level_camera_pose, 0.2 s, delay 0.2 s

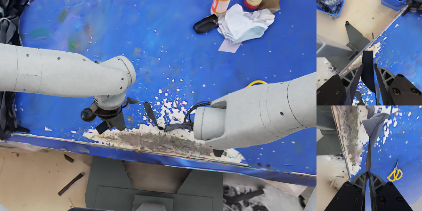R 205 793 164, 28 95 12, 16 -17 97, 4. L -161 764 191, -20 97 -17, -60 1 80, 33. Camera 902, 0 95 31, 100 0 0
R551698291528595512516483597004 L460691298480597483440501580033

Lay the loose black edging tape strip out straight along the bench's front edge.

R551698291528595512516483597000 L455691301477597488453500588000
